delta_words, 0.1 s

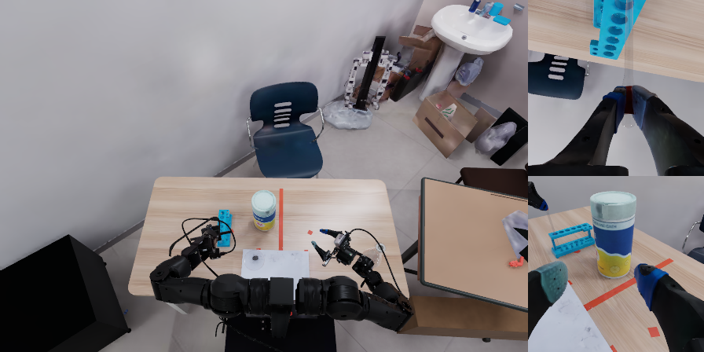R 186 1139 452, -79 6 61, 62 0 79, 56. L -237 1210 517, -2 75 66, -98 11 -16, 4. Camera 1369, -2 84 54, 100 2 0

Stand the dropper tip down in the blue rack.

R right 0 open 1 L right 1 down 5 tipaway 0 close 4
